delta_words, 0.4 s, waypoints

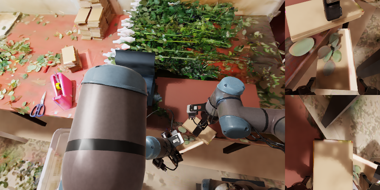R 193 763 215, -18 97 -18, -67 -25 -70, 87. L 83 822 145, 42 89 16, 36 0 -93, 78. Camera 781, -10 87 48, 99 11 0

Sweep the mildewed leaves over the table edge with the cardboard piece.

R left 6 near 7 ccw 1 open 1 L left 20 away 3 tipaway 0 close 40
